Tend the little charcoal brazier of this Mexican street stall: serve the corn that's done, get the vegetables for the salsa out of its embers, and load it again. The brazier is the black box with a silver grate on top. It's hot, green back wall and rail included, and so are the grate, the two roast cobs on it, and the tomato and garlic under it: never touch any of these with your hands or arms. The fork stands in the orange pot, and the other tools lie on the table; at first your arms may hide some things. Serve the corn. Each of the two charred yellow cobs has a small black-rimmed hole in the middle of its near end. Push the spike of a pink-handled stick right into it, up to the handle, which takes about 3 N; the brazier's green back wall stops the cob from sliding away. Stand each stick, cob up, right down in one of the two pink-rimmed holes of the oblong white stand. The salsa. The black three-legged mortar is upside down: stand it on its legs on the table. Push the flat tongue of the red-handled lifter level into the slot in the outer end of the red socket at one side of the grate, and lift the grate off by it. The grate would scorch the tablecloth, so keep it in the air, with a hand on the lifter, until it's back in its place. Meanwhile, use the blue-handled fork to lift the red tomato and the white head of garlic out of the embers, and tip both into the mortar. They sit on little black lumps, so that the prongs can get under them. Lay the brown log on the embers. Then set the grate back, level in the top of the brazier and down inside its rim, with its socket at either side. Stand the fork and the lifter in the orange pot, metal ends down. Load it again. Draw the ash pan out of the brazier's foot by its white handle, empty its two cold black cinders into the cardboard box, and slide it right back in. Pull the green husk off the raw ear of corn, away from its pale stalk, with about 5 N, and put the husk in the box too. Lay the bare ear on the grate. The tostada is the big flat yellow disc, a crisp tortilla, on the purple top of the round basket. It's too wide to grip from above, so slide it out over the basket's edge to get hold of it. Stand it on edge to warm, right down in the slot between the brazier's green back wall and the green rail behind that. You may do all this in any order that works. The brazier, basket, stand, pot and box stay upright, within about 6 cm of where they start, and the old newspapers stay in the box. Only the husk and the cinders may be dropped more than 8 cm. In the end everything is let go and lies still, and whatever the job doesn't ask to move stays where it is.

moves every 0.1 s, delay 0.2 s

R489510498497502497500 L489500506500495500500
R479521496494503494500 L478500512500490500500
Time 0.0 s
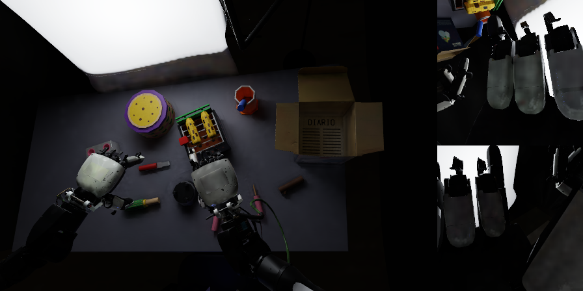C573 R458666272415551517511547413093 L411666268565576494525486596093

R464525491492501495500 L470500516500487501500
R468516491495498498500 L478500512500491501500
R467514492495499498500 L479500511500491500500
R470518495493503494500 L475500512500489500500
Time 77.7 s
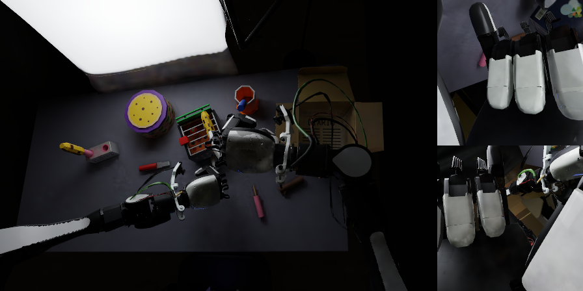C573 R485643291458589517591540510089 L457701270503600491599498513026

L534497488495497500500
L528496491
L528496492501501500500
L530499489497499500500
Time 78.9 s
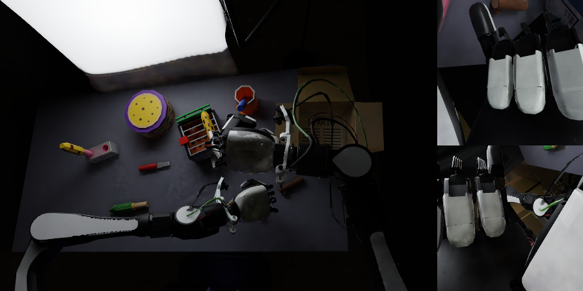C573 R485643291458589517591540510089 L489702257506596472598500521026

L516504494499499500500
L514503494
L512502494499500500500
L509502495
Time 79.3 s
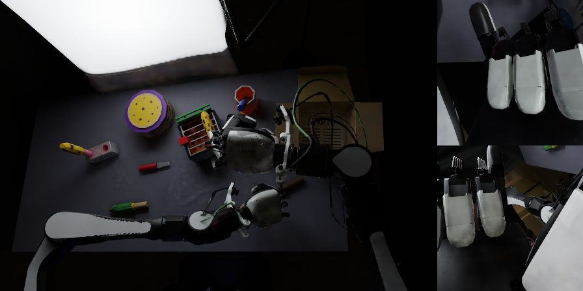C573 R485643291458589517591540510089 L495703254507595469597500523026

L508502496498499500500
L507501497
L508501497
L508501497499500499500
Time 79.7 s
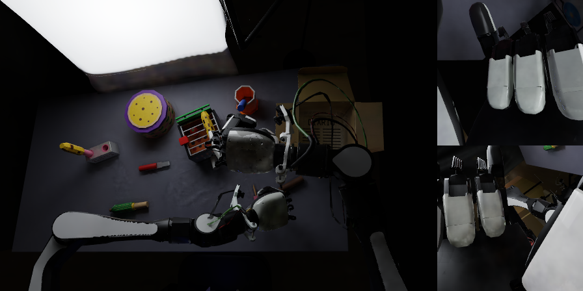C573 R485643291458589517591540510089 L499704252507594468597500524026

L506500497
L502500499
hold
hold
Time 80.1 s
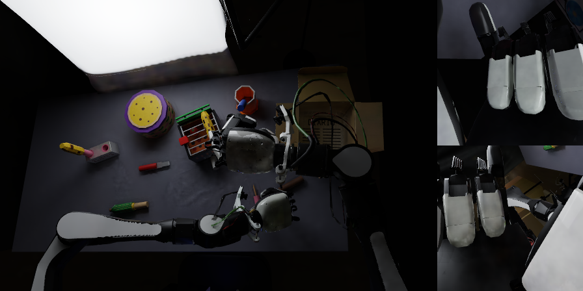C573 R485643291458589517591540510089 L501704251508594467597500524027

hold
L490503500
L479506501
L482506501
L483507502
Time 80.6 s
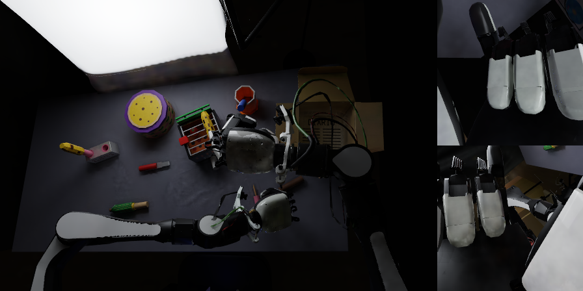C573 R485643291458589517591540510089 L501704251509594467597499524027

L486506501
L491510499
L495513498
L498513499
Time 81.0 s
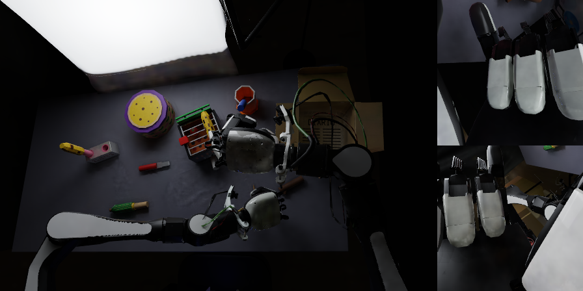C573 R485643291458589517591540510089 L494707251509594467597499525027

L499510501
L499509501
L500508499
L500508499
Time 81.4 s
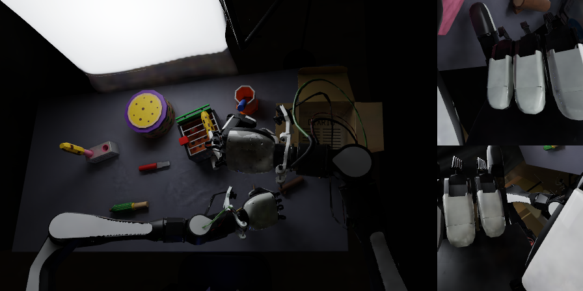C573 R485643291458589517591540510089 L492711251509594467597500525027

L500507500
L500507500
L500505499
L500504499
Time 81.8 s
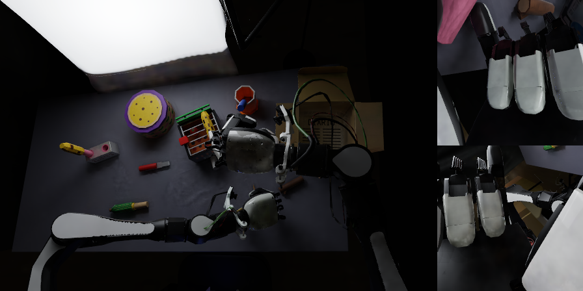C573 R485643291458589517591540510089 L492713251509594467597500525027

L499504499
L499503499
L499503499
L499504498
L499503499
L499503499
L499503499
L499503499
L499503499
L499503499
L499503499
L499503499500499501471
L499503499500499501471
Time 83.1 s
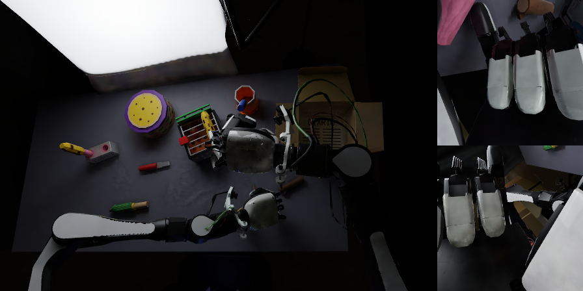C573 R485643291458589517591540510089 L493713252509594468597499524027

L500500500500500500482
L500500500500500500487
L499500500500500500487
L499500500500500500487
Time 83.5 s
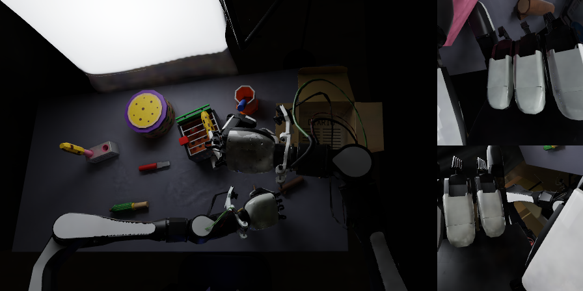C573 R485643291458589517591540510089 L493714251509594468597499524016

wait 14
R507513496499505503500 L499490501
R515525493498510505500 L498479501
R519531491495509500500 L500478501
R520534488494511498500 L492482507500498501490
R516529487496513502500 L482489510499496503490
R514537479493514501500 L476486518499495503490
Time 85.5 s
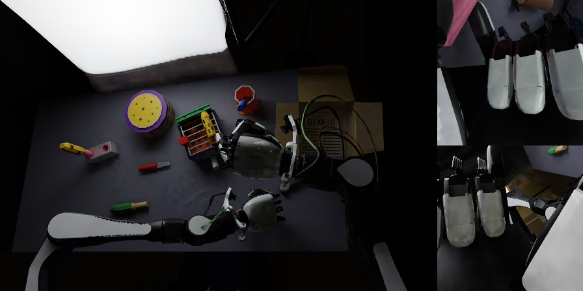C573 R488649290454586521588547501089 L492709251508594466597501524016

R512540475491514499500 L475482525501496502490
R514537477492515499500 L478482524500496502490
R516534481493516499500 L478487519499497502490
R520532483494516497500 L479489521499496502490
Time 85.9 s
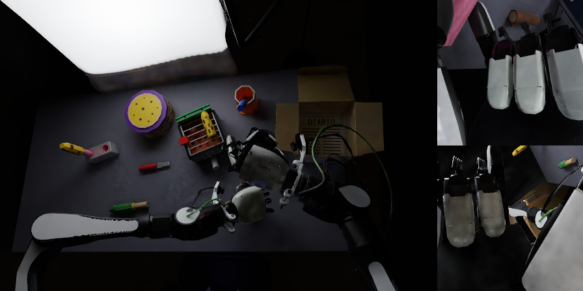C573 R493657287454584528583552480089 L482706256504594465596506528016

R521530482496516496500 L480488527500495501490
R519529486497516497500 L481483533502494500490
R517530490498515498500 L482480536502493499490
R509523493498509499500 L488483527501495498490
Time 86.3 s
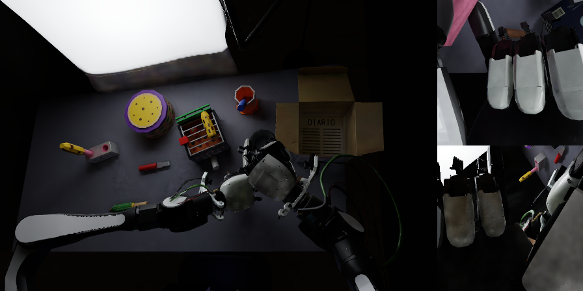C573 R502667284464586537576550458089 L474703263502593464594510532016

R506526500499507501500 L496484520500497496490
R509526510503510503500 L500485514500500494490
R511528513503510503500 L502484513500500494490
R502521505500504502500 L503484516501499494490
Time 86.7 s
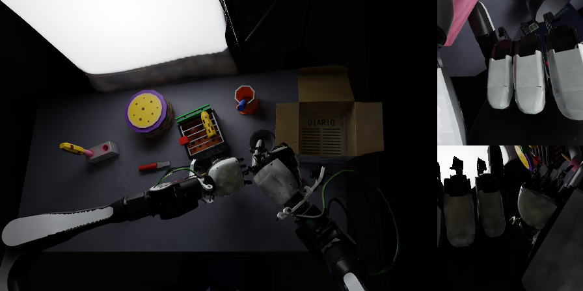C573 R508674284471585543568550447089 L468699272505593465593508536016

R498511500 L501486520503498496490
R499503500 L500487519503498497490
L500489515503499498490
L500491513
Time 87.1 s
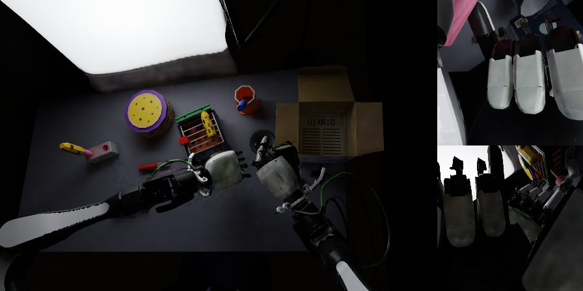C573 R510681286472584546564552443089 L469695276511593466593503537016

L499493512
L499494511
L499494511
L499493511
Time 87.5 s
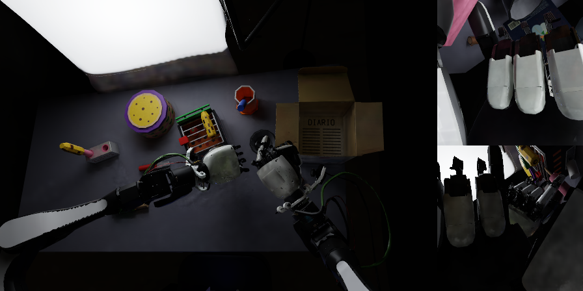C573 R510681287472584546564552443089 L468694280511594467593502537016

L499493511
L500494508
L501495505
L502494503
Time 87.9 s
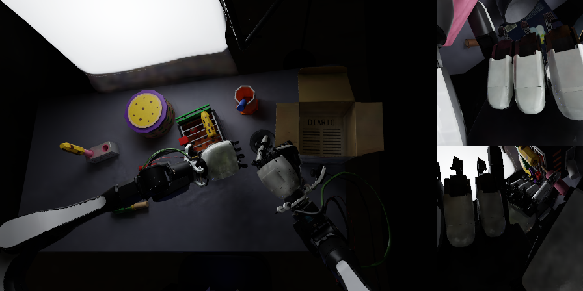C573 R510681287472584546564552443089 L467694282512594467593501537016

L502494503
L502494503
L502495503
L502496502
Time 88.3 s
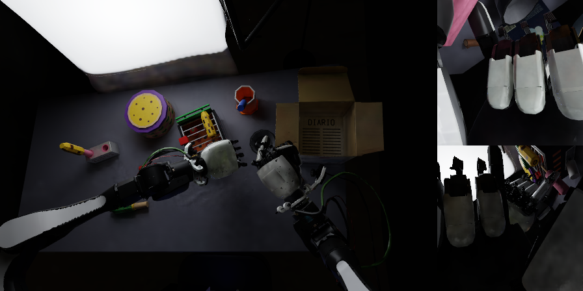C573 R510681287472584546564552443089 L467694283512594467593501537016

L501498501
hold
hold
hold
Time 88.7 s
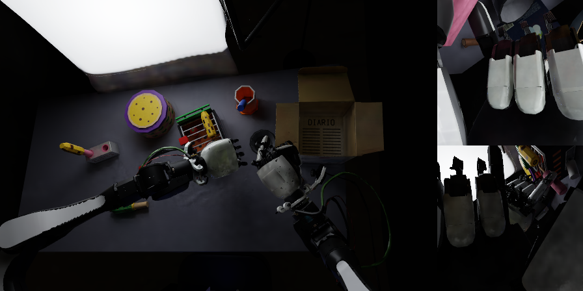C573 R510681287472584546564552443089 L467693283512594468593501537016

L501499501
L502499502
L499499506
L497500509
L498501506
L498501505
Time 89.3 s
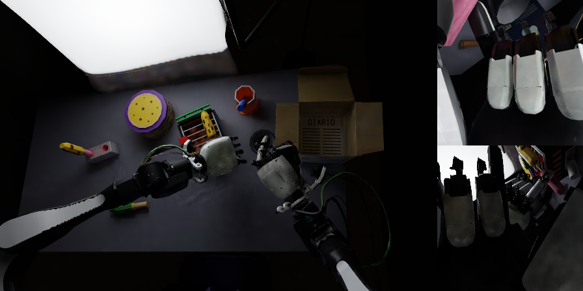C573 R510681287472584546564552443089 L467692285512594469593500537016

L498501504
L498500505
L498500507
L498500507
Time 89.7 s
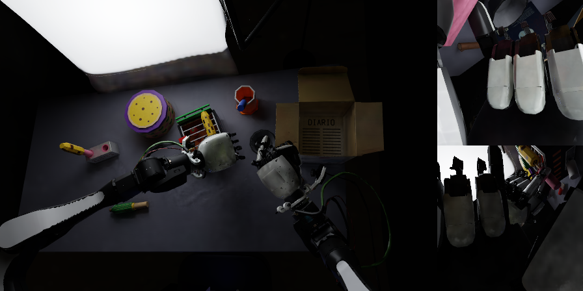C573 R510681287472584546564552443089 L466692287513594469593500538016

L499501504
hold
hold
hold
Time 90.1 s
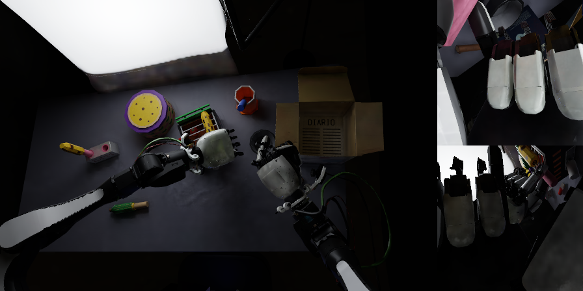C573 R510681287472584546564552443089 L465692290513594468592500538016

hold
L498500504
L497499509
L495499514
L494498516
L496499510
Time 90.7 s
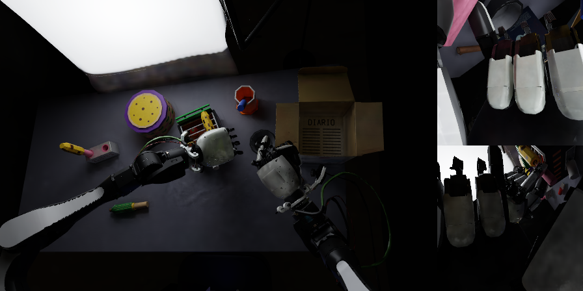C573 R510681287472584546564552443089 L465692291512594468593501537016

L495499512
L493499515
L493499514
L492499515503499500490
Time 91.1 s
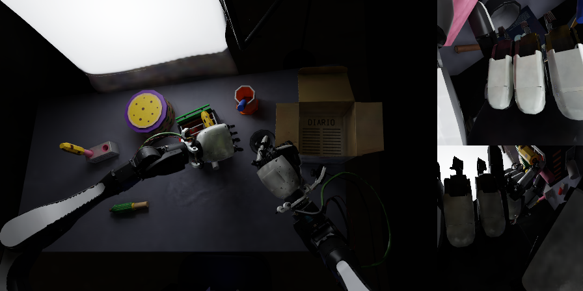C573 R510681287472584546564552443089 L465692293513593465593501536016

L491498517504499501490
L491498517504497501490
L491498517505497501490
L491498516500497499490
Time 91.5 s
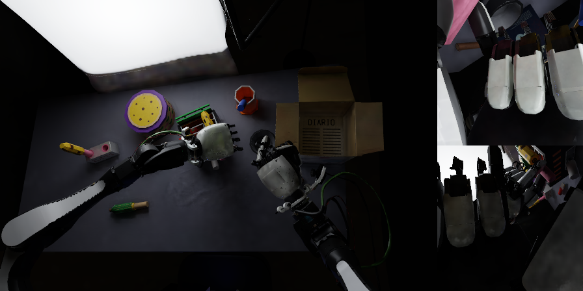C573 R510681287472584546564552443089 L465693293513592462594501534016

L492497514493497497490
L492497513489497495490
L492498512488497495490
L493500510488497496490
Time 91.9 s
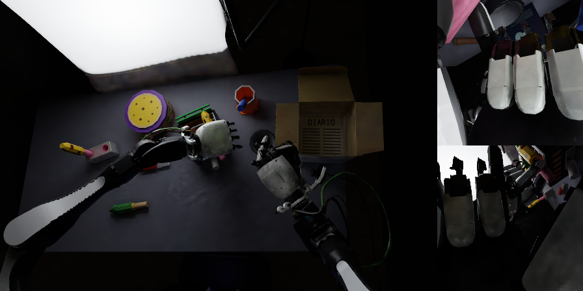C573 R510681287472584546564552443089 L465692293516587454594501534016

L493500509488497496490
L494500508487497495490
L494501507486498495490
L495501507492498498490
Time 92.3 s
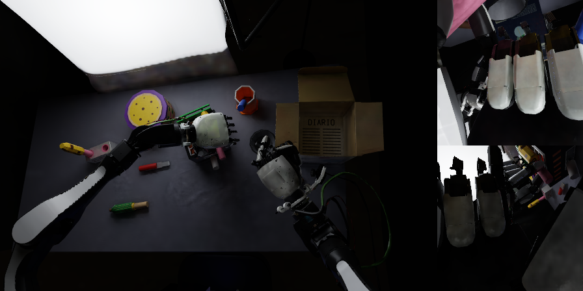C573 R510681287472584546564552443089 L465691293523575438594500535016

L494503507
L494503507
L494503507
L494503507502498501490
